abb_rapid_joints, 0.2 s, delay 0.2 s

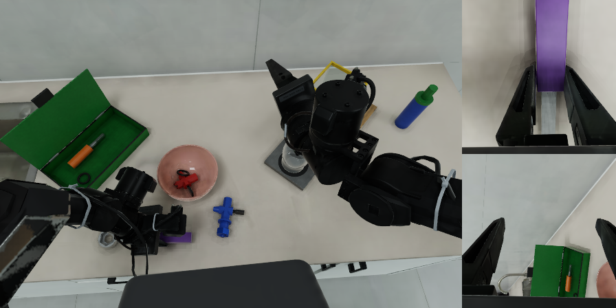R joints 41 95 -70 -20 -30 71, 427 -114 334, 95 19 -25, -17 -36 -92, 76. L joints -28 114 -54 13 -14 67, 266 138 22, -3 -34 -94, -100 9 0, 22. Camera 98 -2 722, 47 -4 -88, -9 -100 0
T_ROB_R: MoveAbsJ [40.7,94.9,-69.5,-20.2,-30.0,71.1], vmax, fine, tool0;
T_ROB_R: g_MoveTo 76.5;
T_ROB_L: MoveAbsJ [-28.5,114.4,-53.7,12.9,-14.4,67.3], vmax, fine, tool0;
T_ROB_L: g_MoveTo 22.2;

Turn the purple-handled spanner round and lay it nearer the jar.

T_ROB_R: g_MoveTo 77.4;
T_ROB_L: MoveAbsJ [-28.7,114.7,-52.7,11.9,-14.5,67.4], vmax, fine, tool0;
T_ROB_L: g_MoveTo 34.4;
